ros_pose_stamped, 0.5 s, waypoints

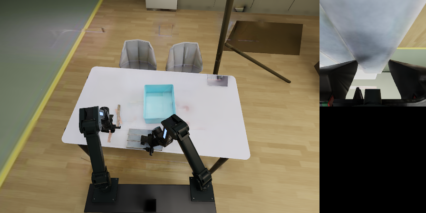R 286 74 32, 7 70 -71, -99 10 0, 49. L 371 323 76, 0 1 -100, 7 100 1, 21. Camera -152 -27 1216, 54 -1 -84, -1 -100 0
right_pose: {position: {x: 0.2863, y: 0.0739, z: 0.0324}, orientation: {x: -0.619, y: 0.685, z: 0.256, w: 0.285}}
right_gripper: {position: 0.0492}
left_pose: {position: {x: 0.3711, y: 0.3228, z: 0.0764}, orientation: {x: -0.036, y: -0.999, z: -0.006, w: 0.002}}
left_gripper: {position: 0.0207}

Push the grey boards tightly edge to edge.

right_pose: {position: {x: 0.2843, y: 0.0760, z: 0.0204}, orientation: {x: -0.623, y: 0.678, z: 0.264, w: 0.287}}
right_gripper: {position: 0.0074}
left_pose: {position: {x: 0.3708, y: 0.3228, z: 0.0770}, orientation: {x: -0.037, y: -0.999, z: -0.007, w: 0.001}}
left_gripper: {position: 0.0000}
